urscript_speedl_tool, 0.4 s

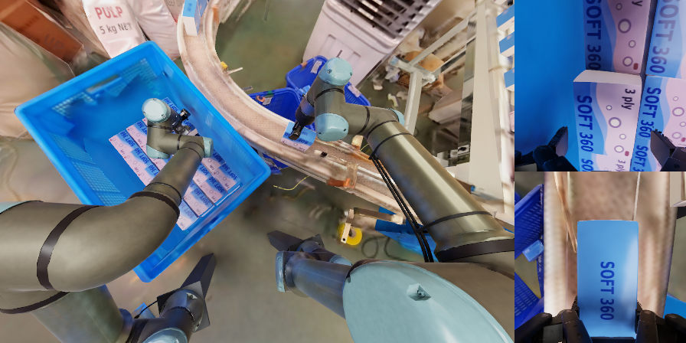R 244 605 346, 0 100 0, -38 0 -92, 54. L -286 777 442, -9 92 38, -72 21 -67, 87. Camera 1467, 14 96 26, 99 -14 0

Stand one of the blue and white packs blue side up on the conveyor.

speedl(in_tool([0.000, 0.000, -0.002, 0.02, -0.01, 0.00]), a=5) # right
rq_move(40) # right
speedl(in_tool([0.006, 0.002, 0.026, 0.00, 0.00, 0.00]), a=5) # left
rq_move(0) # left
